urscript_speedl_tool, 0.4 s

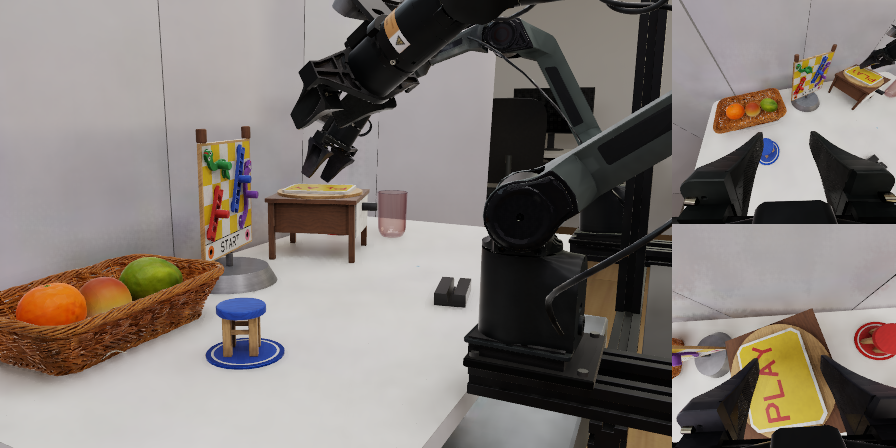R -38 124 1264, -54 84 4, 42 22 88, 79. L -15 3 701, -62 54 57, 68 0 73, 59. Camera 282, 0 18 98, 100 0 0

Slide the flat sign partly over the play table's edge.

speedl(in_tool([-0.016, -0.001, 0.012, -0.02, 0.02, 0.02]), a=5) # right
rq_move(51) # right
speedl(in_tool([0.000, 0.000, 0.000, 0.00, 0.00, 0.00]), a=5) # left
rq_move(104) # left
